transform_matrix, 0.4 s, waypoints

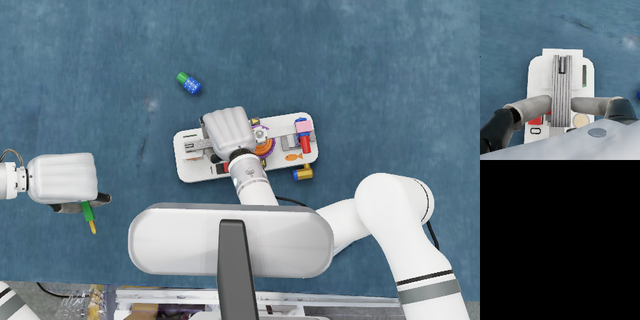R 384 109 126, -10 50 -86, 98 20 0, 17, tips 0 96 120, -16 113 149, -14 79 81, -30 80 71, -46 83 61. L 251 315 221, -47 -13 -87, 26 -96 0, 13, tips -2 94 118, 21 109 144, 18 80 82, 34 81 71, 54 79 71. Camera 199 41 1120, 15 0 -99, 1 -100 0
right matrix: -0.175 0.980 -0.098 0.384 0.843 0.201 0.500 0.109 0.509 0.005 -0.861 0.126; gripper: 0.017; thumb: 0.000 0.096 0.120; index: -0.016 0.113 0.149; middle: -0.014 0.079 0.081; ring: -0.030 0.080 0.071; little: -0.046 0.083 0.061
left matrix: 0.841 0.262 -0.474 0.251 0.227 -0.965 -0.132 0.315 -0.492 0.004 -0.871 0.221; gripper: 0.013; thumb: -0.002 0.094 0.118; index: 0.021 0.109 0.144; middle: 0.018 0.080 0.082; ring: 0.034 0.081 0.071; little: 0.054 0.079 0.071

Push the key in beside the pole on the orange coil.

right matrix: -0.176 0.980 -0.098 0.384 0.842 0.201 0.500 0.108 0.510 0.005 -0.860 0.126; gripper: 0.000; thumb: -0.001 0.096 0.121
left matrix: 0.765 0.352 -0.540 0.253 0.294 -0.936 -0.194 0.308 -0.573 -0.010 -0.819 0.217; gripper: 0.000
